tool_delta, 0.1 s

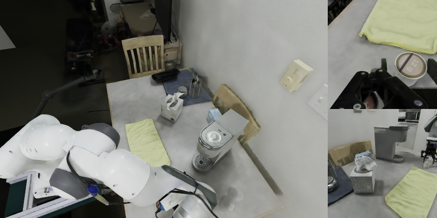R 6 904 254, -49 56 67, 81 0 59, 64. Camera 954, 0 76 65, 100 0 0

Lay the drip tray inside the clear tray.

R503508445500500501496
